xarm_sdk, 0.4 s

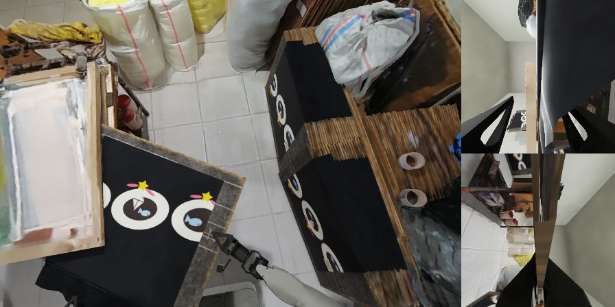R 494 -109 733, 70 71 -1, 1 1 100, 6. L 356 414 739, 94 -34 -2, -2 0 -100, 77. Base. Camera 488 -197 1716, 32 -3 -95, -16 -99 -3
right.set_servo_cartesian([494.0, -109.4, 733.3, 90.6, -0.1, 135.4])
right.set_gripper_position(54)
left.set_servo_cartesian([356.0, 414.0, 739.2, -91.1, -0.3, -109.8])
left.set_gripper_position(724)
base.move(0.0, 0.0, 0.0)

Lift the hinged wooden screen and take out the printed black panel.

right.set_servo_cartesian([494.0, -109.4, 733.3, 90.6, 0.0, 135.4])
right.set_gripper_position(0)
left.set_servo_cartesian([372.9, 409.1, 744.1, -88.8, 0.6, -110.2])
left.set_gripper_position(675)
